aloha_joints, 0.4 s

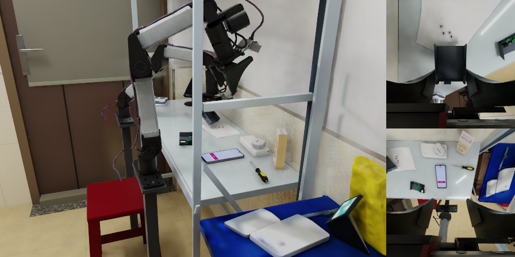R joints -12 86 110 -88 -6 -10, 271 -353 301, 46 1 -89, 0 -100 -1, 87. L joints -35 136 128 -78 3 21, 364 57 79, 2 -9 -100, -83 -55 3, 74. Camera -158 -1241 530, 31 88 -36, 94 -33 0
[-0.613, 2.367, 2.233, -1.370, 0.056, 0.368, 0.85, -0.204, 1.493, 1.922, -1.539, -0.107, -0.175, 1.00]

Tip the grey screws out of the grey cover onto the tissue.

[-0.613, 2.395, 2.301, -1.427, 0.059, 0.356, 0.39, -0.199, 1.492, 1.921, -1.520, -0.112, -0.166, 1.00]
